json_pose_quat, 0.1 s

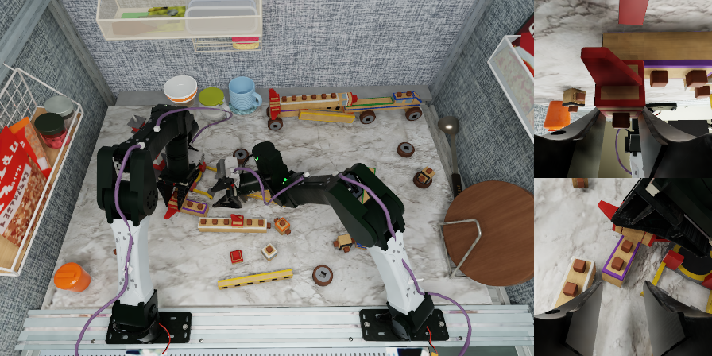R 322 161 76, -13 97 -20, 98 15 14, 43. L 313 275 63, -37 11 -92, -26 -96 -1, 32. Camera -117 3 859, 54 1 -84, -1 -100 -2
{"right": {"position": [0.322, 0.161, 0.076], "rotation": [0.445, -0.469, -0.615, -0.451], "gripper": 0.043}, "left": {"position": [0.313, 0.275, 0.063], "rotation": [0.030, -0.972, 0.129, 0.195], "gripper": 0.032}}

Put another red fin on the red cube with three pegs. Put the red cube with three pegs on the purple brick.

{"left": {"position": [0.320, 0.274, 0.051], "rotation": [0.025, -0.974, 0.127, 0.188], "gripper": 0.000}}
